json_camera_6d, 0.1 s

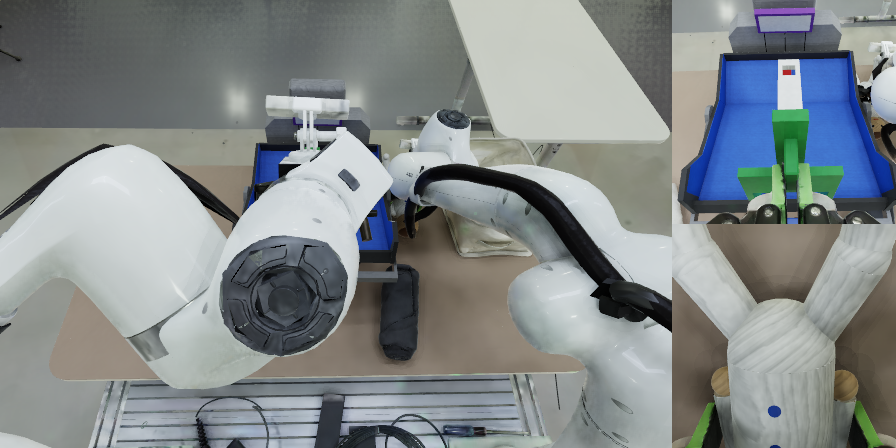R 182 -50 1090, -15 46 88, 99 6 14, 79. L -33 -54 546, -1 -28 96, 100 1 2, 9. Camera 897, 3 -55 -83
{"right": {"position": [0.182, -0.050, 1.090], "rotation": [-0.009, -0.886, 0.463, 0.989, 0.062, 0.137], "gripper": 0.079}, "left": {"position": [-0.033, -0.054, 0.546], "rotation": [0.017, -0.960, -0.281, 1.000, 0.012, 0.018], "gripper": 0.009}}

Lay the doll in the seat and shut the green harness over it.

{"right": {"position": [0.182, -0.056, 1.081], "rotation": [-0.009, -0.886, 0.463, 0.988, 0.063, 0.139], "gripper": 0.039}, "left": {"position": [-0.034, -0.055, 0.549], "rotation": [0.018, -0.960, -0.281, 1.000, 0.012, 0.024], "gripper": 0.000}}
